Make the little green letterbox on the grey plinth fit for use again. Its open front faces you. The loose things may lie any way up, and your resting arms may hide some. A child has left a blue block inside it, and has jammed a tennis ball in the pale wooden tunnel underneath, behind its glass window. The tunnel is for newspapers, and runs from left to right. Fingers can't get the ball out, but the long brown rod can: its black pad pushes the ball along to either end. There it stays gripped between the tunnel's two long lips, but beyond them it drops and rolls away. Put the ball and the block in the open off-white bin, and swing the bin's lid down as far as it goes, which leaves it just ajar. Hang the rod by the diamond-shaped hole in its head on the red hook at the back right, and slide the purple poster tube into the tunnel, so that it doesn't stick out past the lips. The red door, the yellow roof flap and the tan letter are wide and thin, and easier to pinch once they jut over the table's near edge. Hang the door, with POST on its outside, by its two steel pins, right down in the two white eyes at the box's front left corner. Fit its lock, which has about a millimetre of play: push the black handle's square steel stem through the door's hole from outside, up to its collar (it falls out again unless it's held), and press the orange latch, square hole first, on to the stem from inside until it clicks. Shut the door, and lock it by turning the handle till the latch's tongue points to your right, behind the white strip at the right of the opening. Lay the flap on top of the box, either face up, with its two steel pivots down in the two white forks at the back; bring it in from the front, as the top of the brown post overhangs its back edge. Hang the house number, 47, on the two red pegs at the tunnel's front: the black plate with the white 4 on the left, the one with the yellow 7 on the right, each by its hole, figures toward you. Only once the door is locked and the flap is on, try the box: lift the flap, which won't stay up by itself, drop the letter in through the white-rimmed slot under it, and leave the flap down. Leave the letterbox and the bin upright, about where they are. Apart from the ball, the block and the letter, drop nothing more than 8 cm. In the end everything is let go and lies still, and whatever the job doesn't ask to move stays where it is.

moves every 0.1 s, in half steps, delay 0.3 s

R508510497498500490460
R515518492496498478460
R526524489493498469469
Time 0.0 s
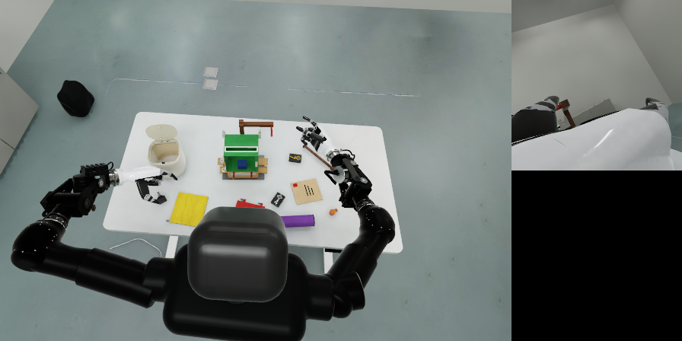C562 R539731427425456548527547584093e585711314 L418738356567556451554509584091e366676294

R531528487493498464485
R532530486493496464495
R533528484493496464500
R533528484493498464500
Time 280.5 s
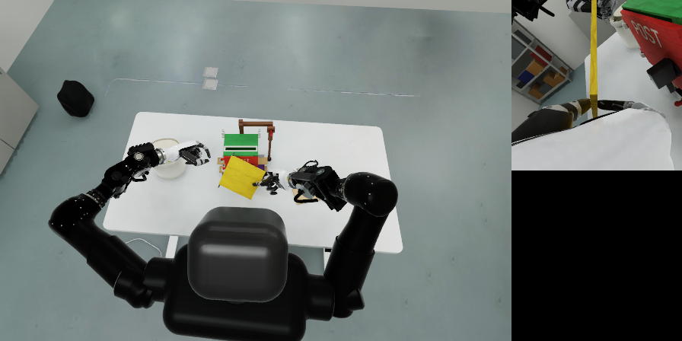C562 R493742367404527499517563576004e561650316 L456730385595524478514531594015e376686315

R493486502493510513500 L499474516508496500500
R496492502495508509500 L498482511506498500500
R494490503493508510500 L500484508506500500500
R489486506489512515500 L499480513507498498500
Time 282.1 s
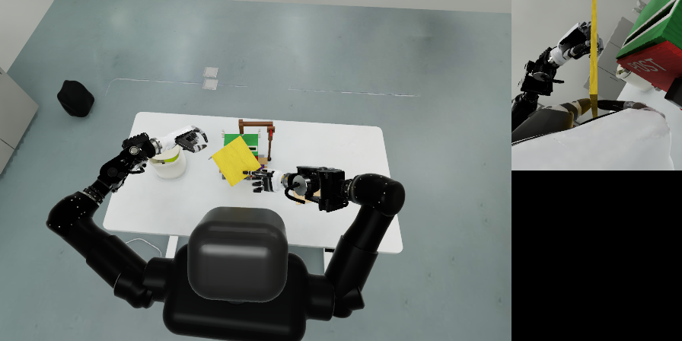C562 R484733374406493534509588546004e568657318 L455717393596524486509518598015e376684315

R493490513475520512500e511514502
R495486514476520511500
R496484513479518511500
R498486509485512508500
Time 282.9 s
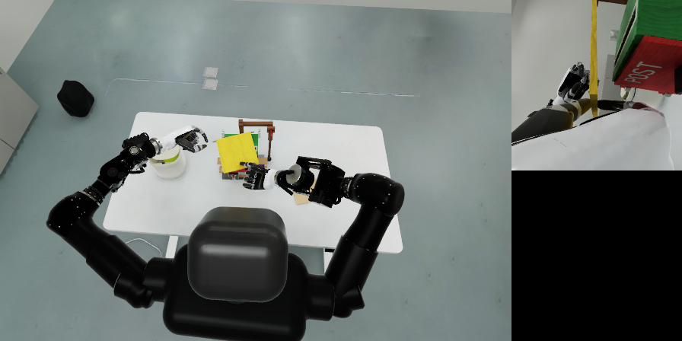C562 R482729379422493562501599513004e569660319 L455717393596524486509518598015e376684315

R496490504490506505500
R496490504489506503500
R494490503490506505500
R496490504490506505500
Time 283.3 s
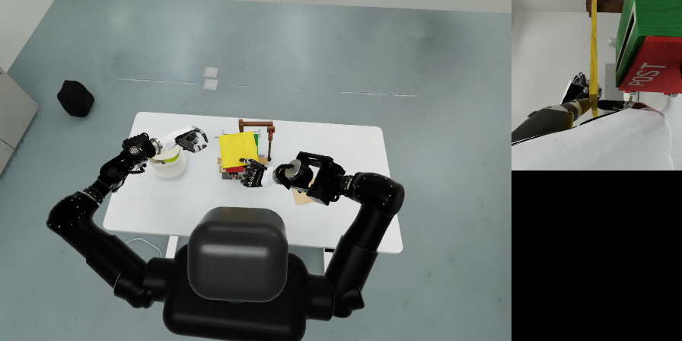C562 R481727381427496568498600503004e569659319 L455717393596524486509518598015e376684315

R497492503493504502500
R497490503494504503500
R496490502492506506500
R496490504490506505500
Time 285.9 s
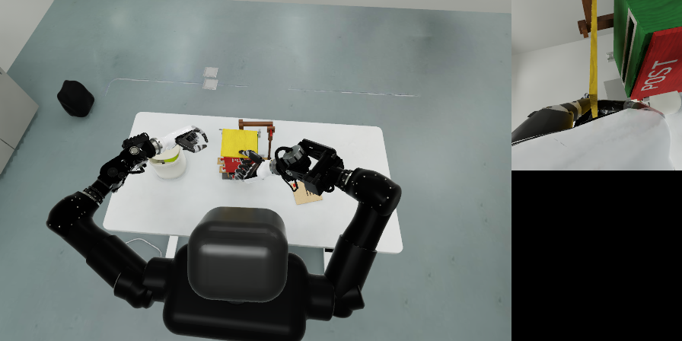C562 R481723386438506578487598482004e567659320 L455717393596524486509518598015e376684315

R500512511e486498506
R497510506e486494503
R499508501
R499508499
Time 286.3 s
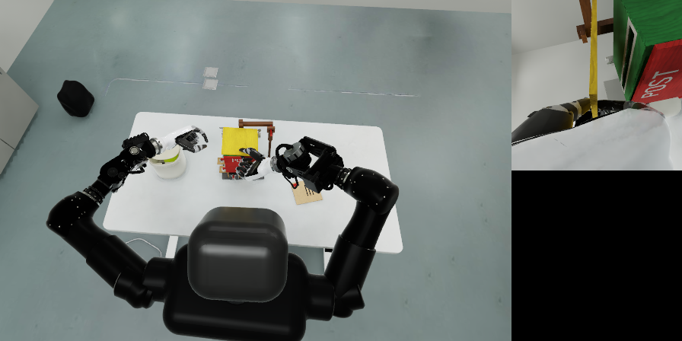C562 R481724388438506578487598482004e566661321 L455717393596524486509518598015e376684315

R499512499
R499516499
R501512499
R504510498
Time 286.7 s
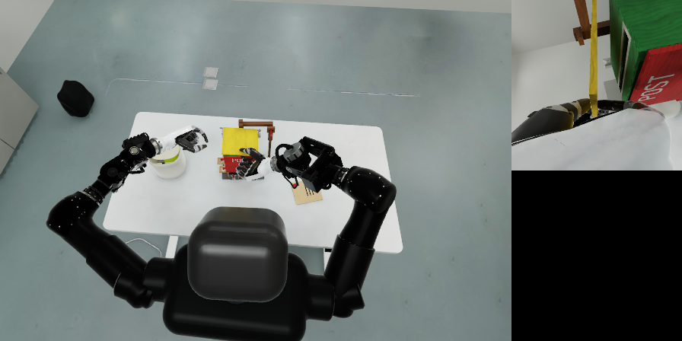C562 R481725389438506578487598482004e565660321 L455717393596524486509518598015e376684315

R506506500
R506504500
R503504500500500497500
R500506500500500494500
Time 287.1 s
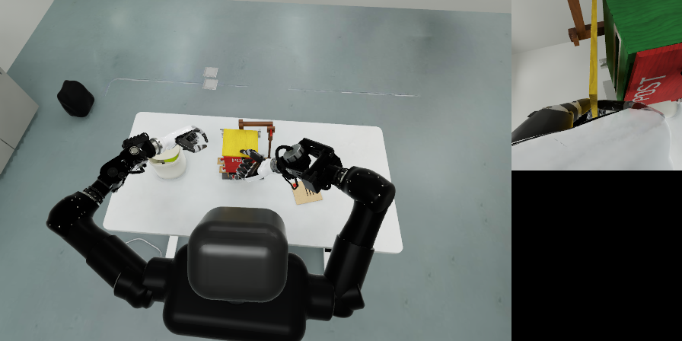C562 R481727389438506578487598482004e565661322 L455717393596524486509518598015e376684315

R500504500500500494500
R500504500501500496500
R499504501501500496500
R499504501500500494500
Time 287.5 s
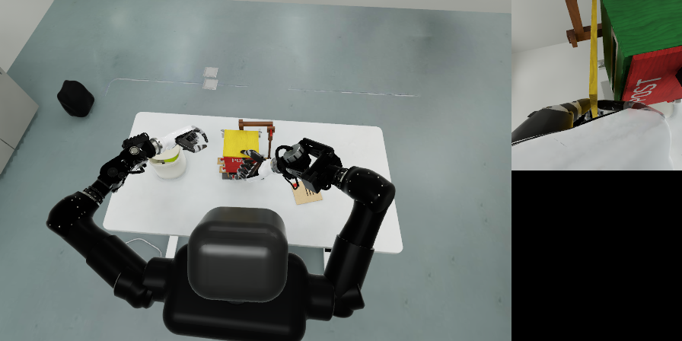C562 R482728389438508578489598482004e565661322 L455717393596524486509518598015e376684315

R499504501
R499504501501500496500
R500504500500500494500e483486498
R500504500e480484498
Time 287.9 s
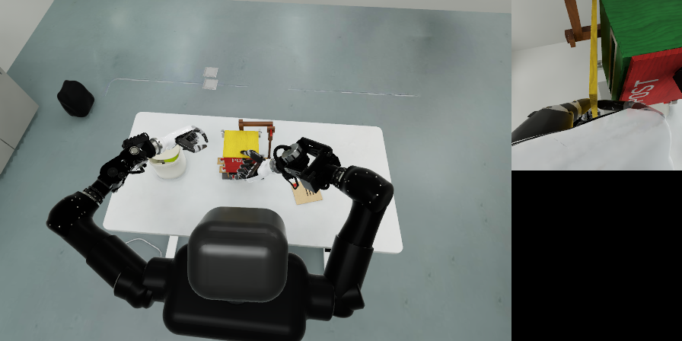C562 R482728389438510578492598482004e563660322 L455717393596524486509518598015e376684315

R497504500501500493500
R497504500501500493500
R497504500
R499506501
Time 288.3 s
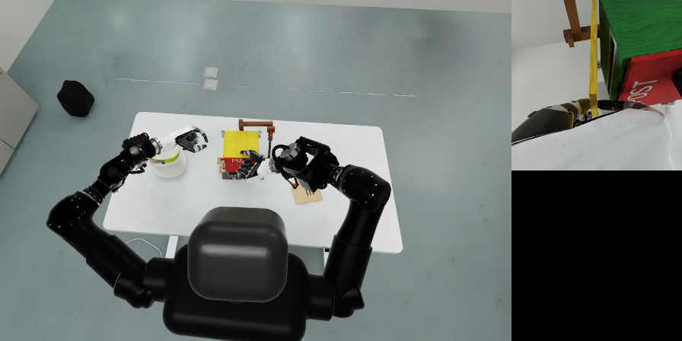C562 R482729389438511578495598481004e561658322 L455717393596524486509518598015e376684315

R499506501
hold
hold
hold
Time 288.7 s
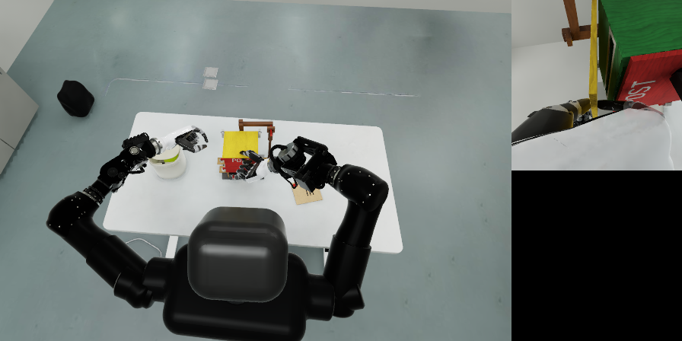C562 R481729389438512578497598482004e560658322 L455717393596524486509518598015e376684315

R500506500503500497500
R501508499507500498500
R501508499507500498500
R503508500506500500500
R503506500504500498518
R503502500501500499518
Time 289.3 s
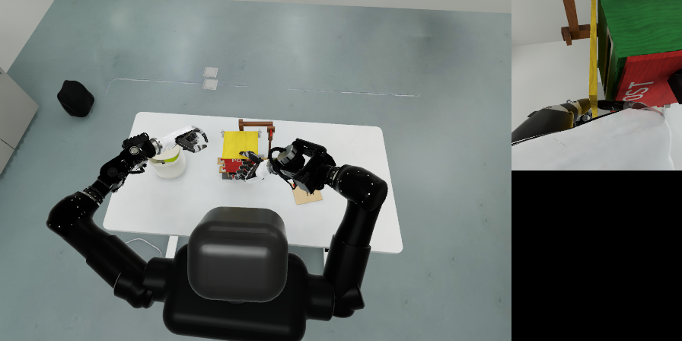C562 R481730389438511578498599485004e559658322 L455717393596524486509518598015e376684315

R503500500500500500509
hold
hold
hold
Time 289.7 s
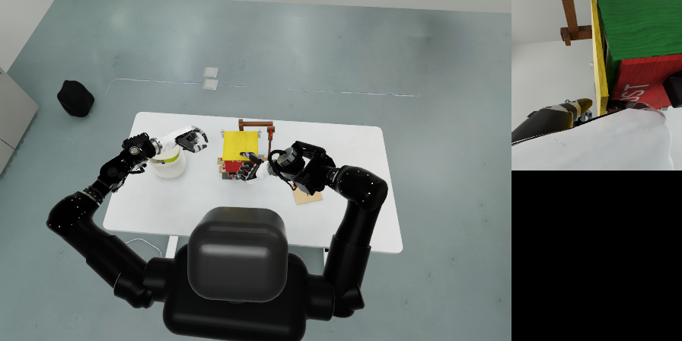C562 R481732389438509578498599487012e560658322 L455717393596524486509518598015e376684315

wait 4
R516500479
R532500459
R541506459506490500500
R542512463508478500500
R541522470510472498500
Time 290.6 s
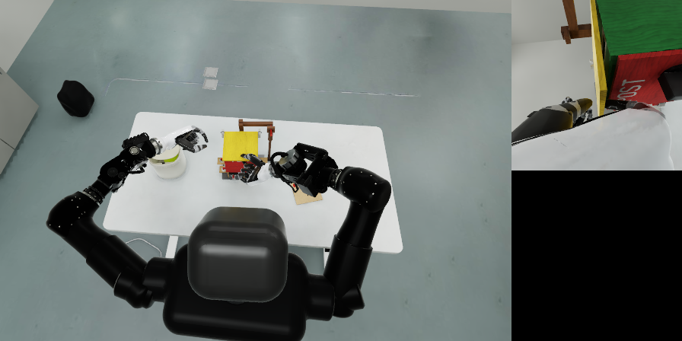C562 R483732386438509578498599486013e562658321 L455717393596524486509518598015e376684315

R539524478514470497500
R538526486517470496540
R536524493518472498540e533530500
R537526496520474496540e528530502
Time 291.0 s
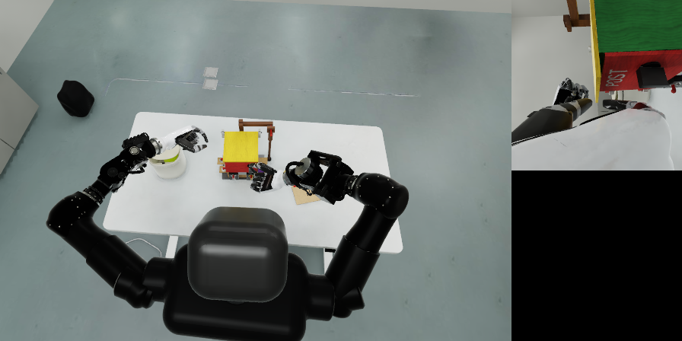C562 R491734378425504565501600495013e571658317 L455717393596524486509518598015e376684315

R535524500521474498537
R535524500524474495523
R536524503522476493508
R534522504524476495500
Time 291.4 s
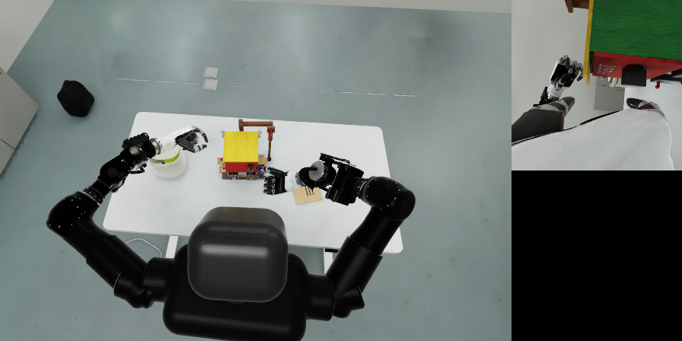C562 R498739376411498546503599511069e576663317 L455717393596524486509518598015e376684315

R534522504525476493500
R536522506525476490500
R534522507525476490500
R533522508527476492500
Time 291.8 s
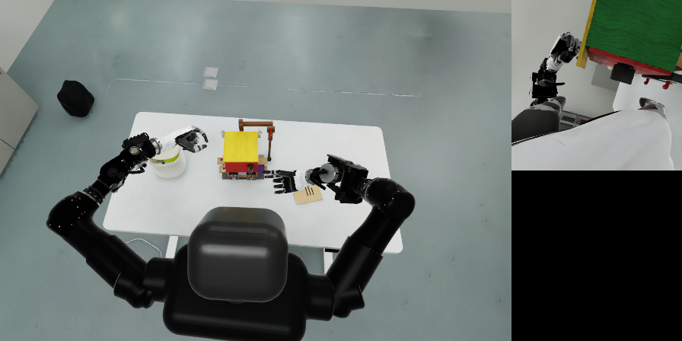C562 R504744375404495526504596529083e578667318 L455717393596524486509518598015e376684315

R531522507525476490500
R531522507525476490500
R530520509526476489500
R531522507526478489500
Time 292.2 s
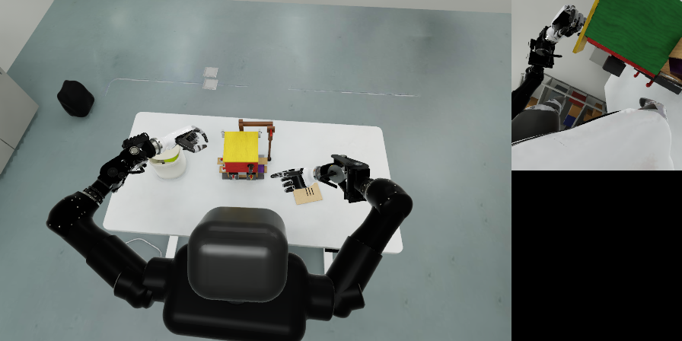C562 R511748376400499507502588548083e579671319 L455717393596524486509518598015e376684315

R530520509526478489500
R533522508525478488500
R532520510528478487500
R530520509528478487500
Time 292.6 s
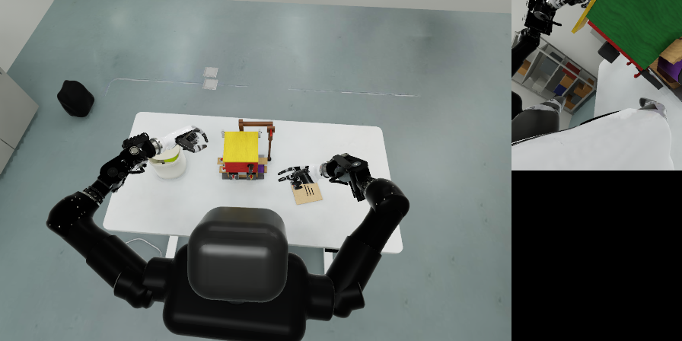C562 R518752377401508489499576565083e579674320 L455717393596524486509518598015e376684315

R530518509525478488500
R533518508525478485500
R532518510525478485500e508516497
R532518510525478485500e507516498
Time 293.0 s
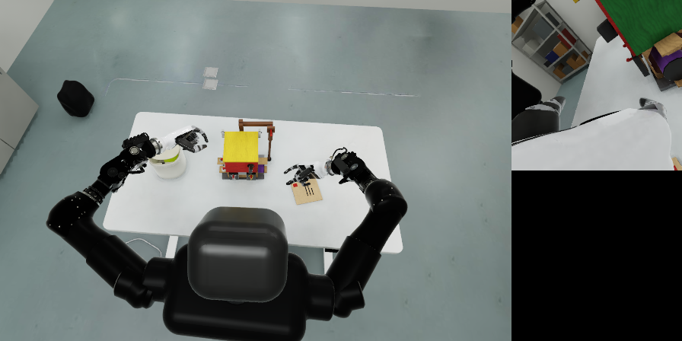C562 R525757378406522475494562578083e580677321 L455717393596524486509518598015e376684315

R536518511525478485500
R537520510522478482500
R537522510520478481500
R537522510520476478500
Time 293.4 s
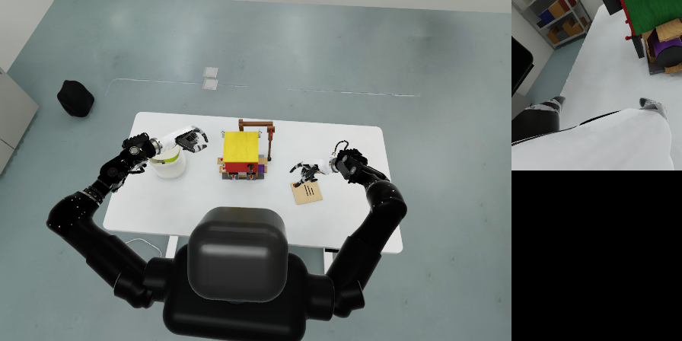C562 R533761380415539464486549586083e580680321 L455717393596524486509518598015e376684315

R537522510519476477500
R537520510519478477500
R539520511517478475500e503506500
R537518510514478475500e504506498
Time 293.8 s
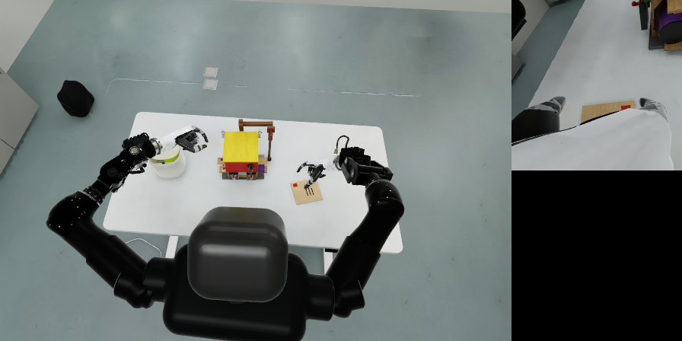C562 R542766381430558458478538590083e580680321 L455717393596524486509518598015e376684315

R536518514515482478500
R533516511513484480500
R529516507510484480500
R522518506509486484500
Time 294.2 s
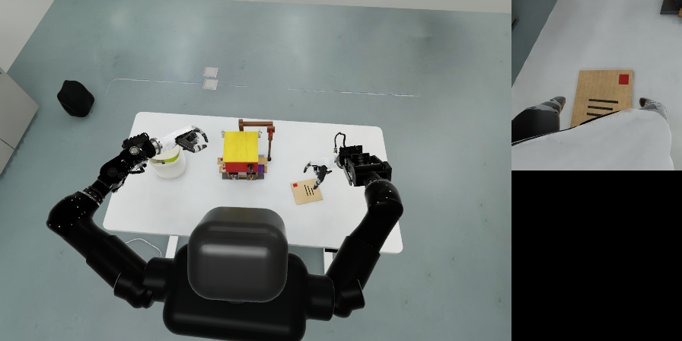C562 R551770383450575456470532590083e579681322 L455717393596524486509518598015e376684315

R516520506507490487500
R509514502504494493500
R501514501
R500518500
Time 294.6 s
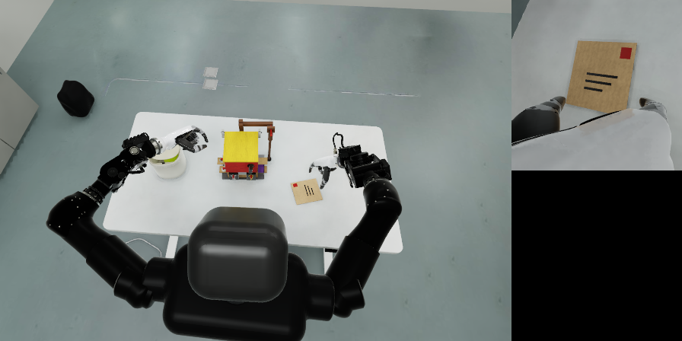C562 R557774385465584458465530589083e579681322 L455717393596524486509518598015e376684315

R500518500
R497512500e507514498
R496512502e508514497
R499512501
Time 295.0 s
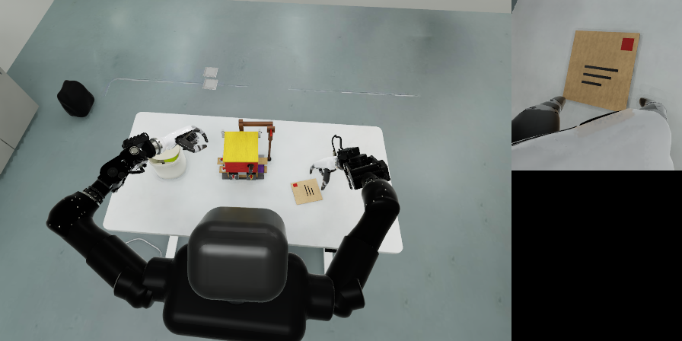C562 R558777385468585458464530588083e578682323 L455717393596524486509518598015e376684315

R500514500
R499510501
R497504503
R496500502
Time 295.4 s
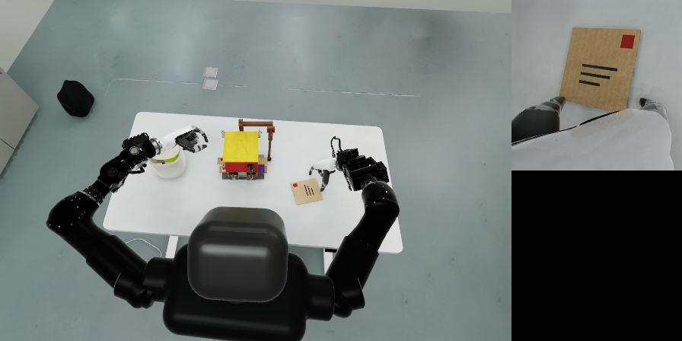C562 R558780385468585458464530588083e579685322 L455717393596524486509518598015e376684315

R496500502
R496500502
R496500502
R496500502
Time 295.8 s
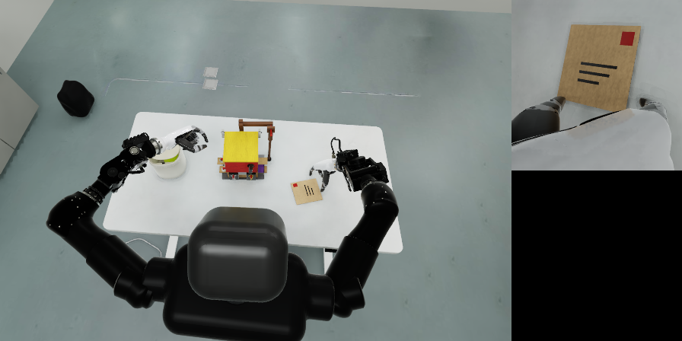C562 R558781385468585458464530588083e579686323 L455717393596524486509518598015e376684315

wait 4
R499502499
R498506496500498497500
R498506493
R500504492
R503502494
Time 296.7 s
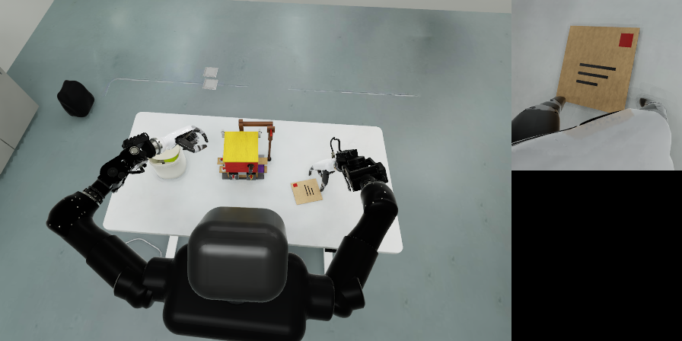C562 R558781385468585458463530588083e579686323 L455717393596524486509518598016e376684315

R505502494
R505502491
R505502488
R505502491
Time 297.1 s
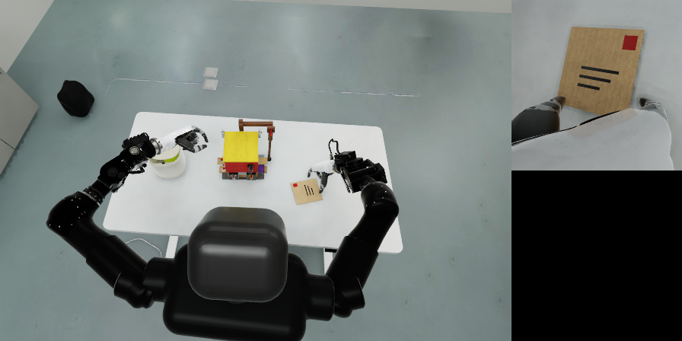C562 R557782383469585458463530588083e579685323 L455717393596524486509518598016e376684315

R504502496
R504502498
R504502498
R504502498
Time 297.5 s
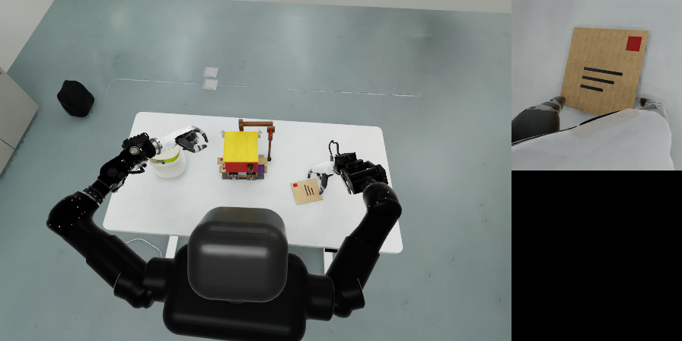C562 R557782382469585458463530588083e580685322 L455717393596524486509518598016e376684315

R504502498
R504502498
R504502498
R504500496
R504498496
R504498490
R504500487
R504500490
R504500487
